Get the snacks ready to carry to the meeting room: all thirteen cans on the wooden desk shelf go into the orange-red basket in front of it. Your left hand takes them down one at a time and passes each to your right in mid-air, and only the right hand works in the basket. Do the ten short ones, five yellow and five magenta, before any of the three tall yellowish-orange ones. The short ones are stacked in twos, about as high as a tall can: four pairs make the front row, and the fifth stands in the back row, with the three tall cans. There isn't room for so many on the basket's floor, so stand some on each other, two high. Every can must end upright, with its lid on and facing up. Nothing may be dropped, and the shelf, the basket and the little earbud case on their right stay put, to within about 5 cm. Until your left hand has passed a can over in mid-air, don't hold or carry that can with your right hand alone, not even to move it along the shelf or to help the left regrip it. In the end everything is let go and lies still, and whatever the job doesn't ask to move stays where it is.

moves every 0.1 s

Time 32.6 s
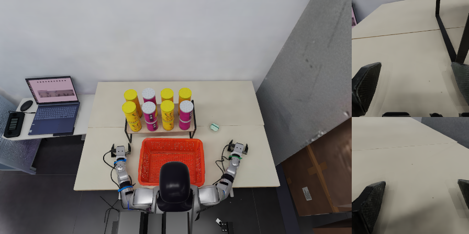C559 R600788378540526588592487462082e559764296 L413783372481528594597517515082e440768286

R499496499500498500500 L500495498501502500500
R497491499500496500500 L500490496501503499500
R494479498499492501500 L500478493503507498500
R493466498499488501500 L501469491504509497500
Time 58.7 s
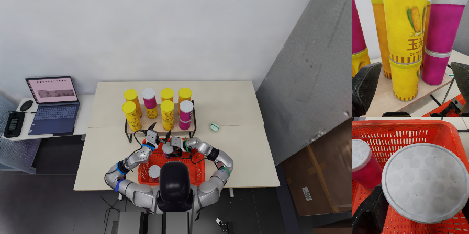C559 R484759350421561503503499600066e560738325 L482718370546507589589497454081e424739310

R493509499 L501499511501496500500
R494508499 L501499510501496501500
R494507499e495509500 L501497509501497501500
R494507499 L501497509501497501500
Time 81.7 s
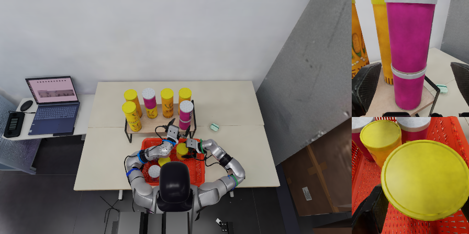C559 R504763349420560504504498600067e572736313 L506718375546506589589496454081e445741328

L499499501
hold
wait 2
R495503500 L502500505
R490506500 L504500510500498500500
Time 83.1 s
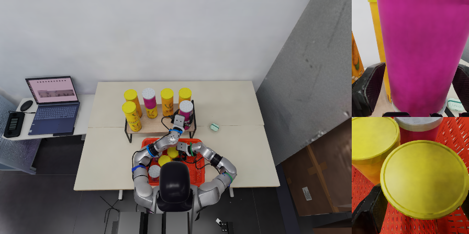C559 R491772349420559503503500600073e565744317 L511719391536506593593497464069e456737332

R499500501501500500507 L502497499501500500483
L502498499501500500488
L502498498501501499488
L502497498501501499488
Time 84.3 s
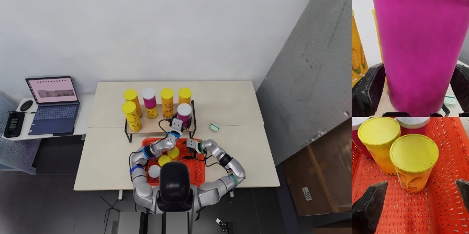C559 R505764349421561504505499600077e572736312 L509715384540505592592498460067e452737332

R518475501 L496499477499505500490
R516473502500502502500 L499505478499506500490
R518469505500504501500 L500512478499507499490
R524462507500506500500 L499516474499509500490
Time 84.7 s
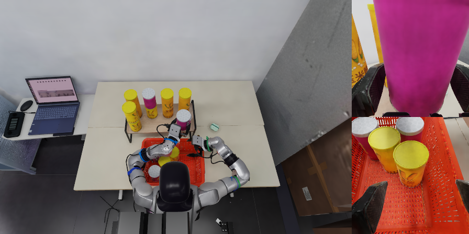C559 R512753350421561506507498600077e575730310 L508717375547506588588498453067e447740329

R517472505500504501500 L501510480500507499490
R516471505500505501504 L505514481500509499490
R516467506500505501500 L508522481499511499490
R519462507500506501500 L509527480500512500490
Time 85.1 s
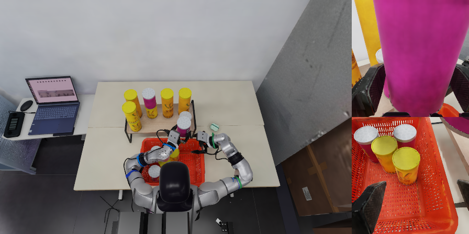C559 R517744351421561510510497599080e576724308 L509722369555506583584497445067e444744326

R515471506499505502500 L508520484501509500490
R513475505499505501500 L508517488501508500490
R511477504499504501500 L507516491501507500490
R511478504499504501500 L506517492500507500490
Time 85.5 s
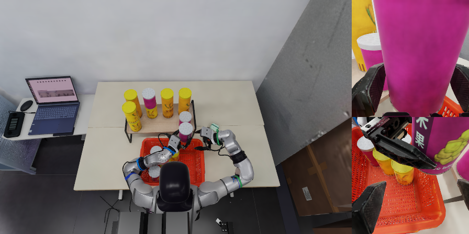C559 R521733353421561513514497599080e576720308 L512730365564506577577497436067e442749322

R510483504499504501500 L506514493500506500490
R509486504499504500500 L505512494500505500490e500511492
R508489504499503500500 L504511496500503500490e500510493
R508491504499503500500 L502510497500502500490
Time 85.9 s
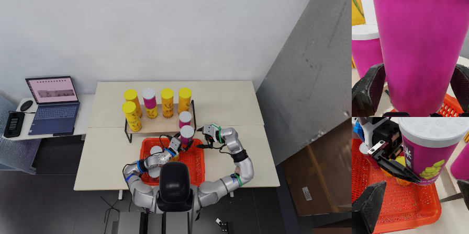C559 R522728354421560514516498599080e576718309 L514734363568506573573497432067e442752319

R508493504499503500500 L502508497500502500490
R507492503499503500500 L502509497499503499490
R507492503500503500500 L502509497499503499490
R506494503500503501500 L502507498
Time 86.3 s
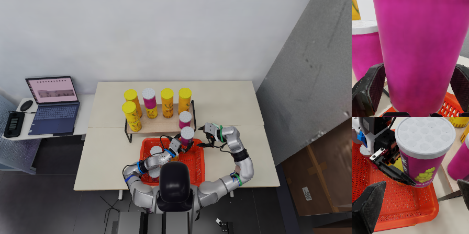C559 R523726354422560515517498599080e575717309 L515736362570505571571497430067e441754318

R505497503 L501504498
R504498502 L500503499
R504498502 L500503499
R504498502 L500503499
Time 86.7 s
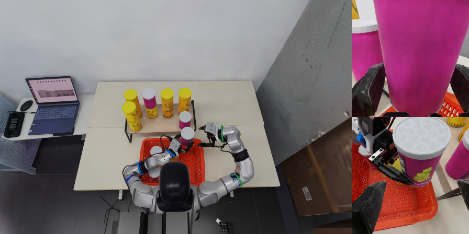C559 R524726355422560515518498598080e575717309 L515736362571505571571497429067e441754318

R502499502 L500503499
L500502499
hold
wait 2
R495501501
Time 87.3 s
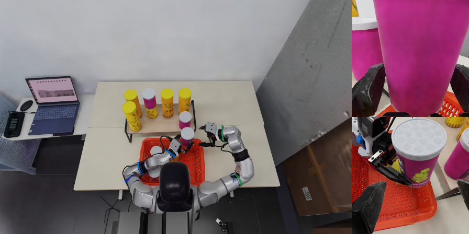C559 R525726355422560516519498598080e575717310 L515737362571506571571497429067e441754317

R490503502
R478505504
R468507504
R465509504
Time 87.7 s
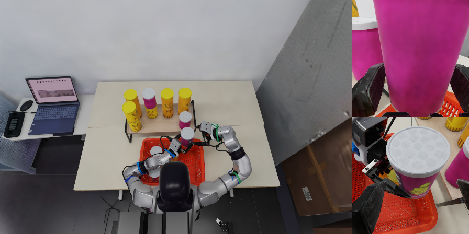C559 R519727357421559517520498598080e574718312 L515737362571506571571497429067e441754317

R469509504499500498500
R477507503
R484505502
R492503500500500499474
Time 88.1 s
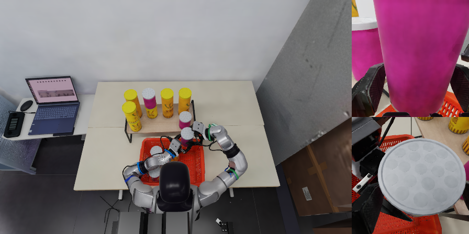C559 R510729358423561517520498598075e570719318 L515737362571506570571497429067e441754317

R495501499500499500474
R497500499500499500484
R498500500501499500489
R498500500501499500488
R498500500501499500488
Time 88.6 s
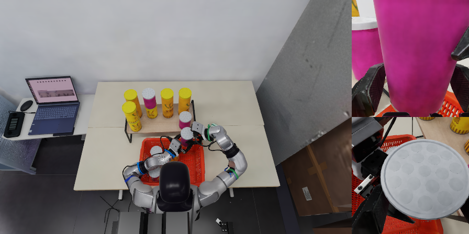C559 R510730358423561516520499598066e570719318 L515737362570506571571497430067e441754317

L500500499500500500516
L500499499500500500516
L498500497500500500512
L495501497
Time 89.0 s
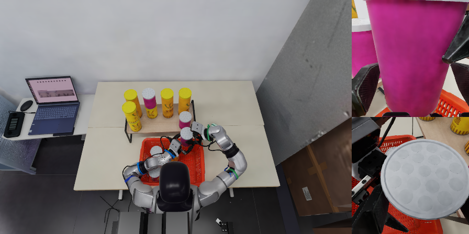C559 R509730358422561516519498598066e570719318 L515736361571505570570497429081e441754317

L490502493
L486501491
L481501487
L478499485
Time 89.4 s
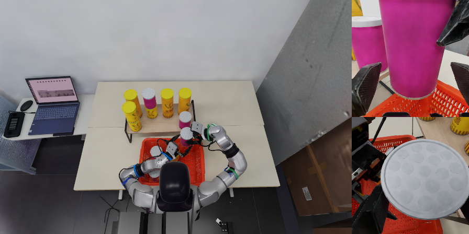C559 R509730358422561516519498598066e570719318 L510737357571506571571497429081e436754313

L474498487500500501500
L473497490
L469496499499499500500
L467495505499499500500
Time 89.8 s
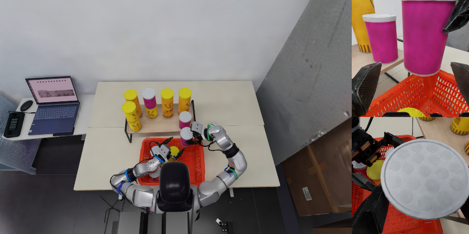C559 R509730358422561516519498598066e570719318 L500737355570507571571498430081e427750305

R500501493 L469494512499498500500
R499503487500499500490 L473494515
R497507474499496500490 L482496519499498500500
R495510467499495500490 L487497522498497501500
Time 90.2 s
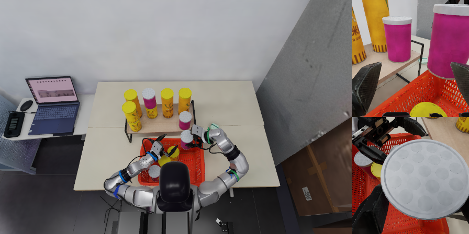C559 R509732353422561515518498598066e572720315 L492735359570507571571498430081e422745302

R493515462500494500490 L495499522498497502500
R490516461500494501490 L498502521497497502500
R489516462501493502490 L501504519497497502500
R488518464501493502490 L503505519496497502500
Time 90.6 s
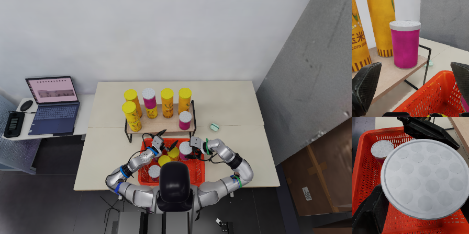C559 R507739340422562509511500599066e577723308 L493733365569508572572498431081e424744307

R487521467501494501490 L506504520497497502500
R486523468501494501490 L507504521497497502500
R485526472501494501490 L508505521497497502500
R485529475501494501490 L508505520497497503500
